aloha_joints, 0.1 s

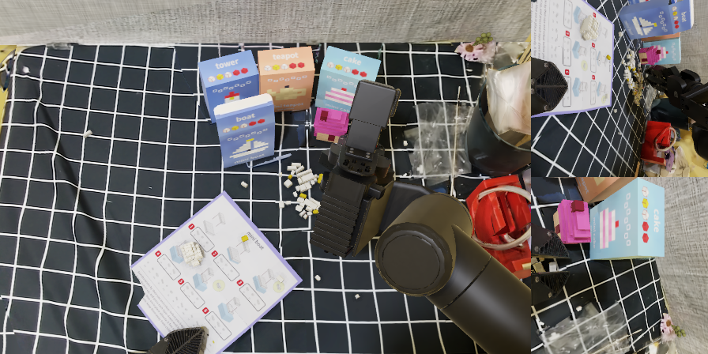R joints -22 -17 45 -92 -71 22 -74, 511 -104 32, 63 -22 -75, -33 -94 0, 17. L joints 40 23 -2 -100 3 -19 -35, 254 136 16, 63 -70 -33, -75 -67 0, 0. Camera 153 47 836, 37 -1 -93, -3 -100 0
[0.692, 0.396, -0.035, -1.754, 0.055, -0.339, -0.613, 0.00, -0.390, -0.289, 0.779, -1.613, -1.234, 0.380, -1.288, 0.15]

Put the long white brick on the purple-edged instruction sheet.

[0.692, 0.396, -0.035, -1.754, 0.055, -0.339, -0.613, 0.00, -0.349, -0.293, 0.813, -1.715, -1.212, 0.380, -1.354, 0.09]
